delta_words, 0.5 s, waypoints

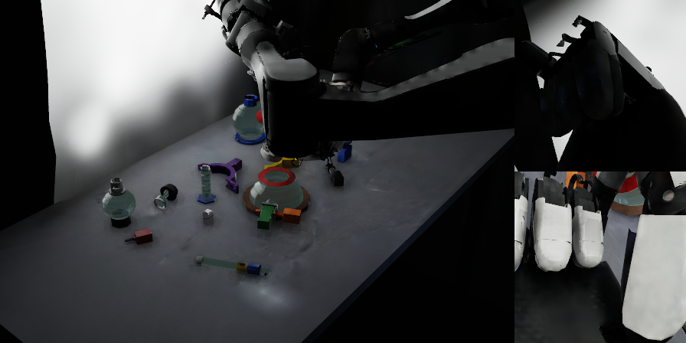R 52 625 1161, -55 80 24, -9 -35 93, 8, tips 44 90 65, 45 55 70, 27 74 5, 40 74 -9, 51 73 -27. L 29 276 1195, 35 -80 50, -58 24 78, 26, tips 35 -99 69, 35 -46 70, 12 -75 5, 24 -76 -10, 38 -77 -26. Camera 737, 0 51 86, 100 0 0

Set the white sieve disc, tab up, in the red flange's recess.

R right 3 up 6 near 18 tipnear 8 cw 9 tipright 8 close 8t500500500i500500500 L down 12 tipnear 6 cw 6 tipright 13 open 6t500501500i500499499
